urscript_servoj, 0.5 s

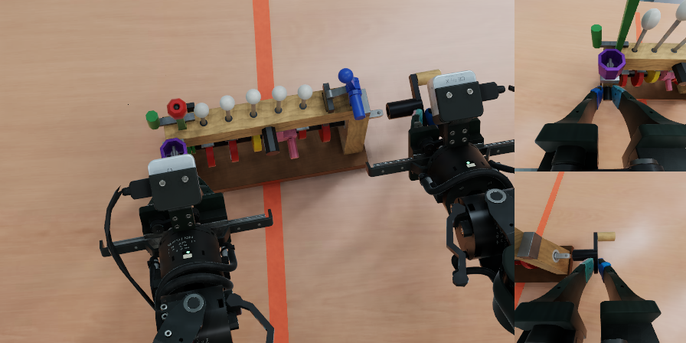R joints 8 29 -33 71 37 -11 -11, 351 -177 72, 77 10 -62, 12 -99 -1, 6. L joints 13 -5 28 89 -9 35 15, 286 90 96, 82 11 -56, 13 -99 0, 12. Camera 40 25 918, 30 -2 -95, -6 -100 0
servoj([0.1466, 0.4975, -0.5818, 1.2434, 0.6514, -0.1925, -0.1978]) # right
rq_move(240) # right
servoj([0.2232, -0.0884, 0.4861, 1.5505, -0.1540, 0.6147, 0.2591]) # left
rq_move(222) # left

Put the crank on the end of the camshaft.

servoj([0.1449, 0.4878, -0.5890, 1.2434, 0.6431, -0.2012, -0.1943]) # right
rq_move(255) # right
rq_move(255) # left
